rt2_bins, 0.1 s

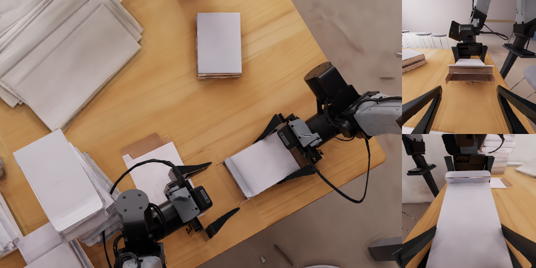R 310 -104 19, -1 95 -32, 100 1 -1, 86. L 315 15 47, -1 -98 -20, -100 0 3, 97. Camera 206 120 1264, 17 -11 -98, -52 -86 0

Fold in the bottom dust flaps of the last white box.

0 128 128 128 128 128 128 37 128 128 128 128 128 128 0
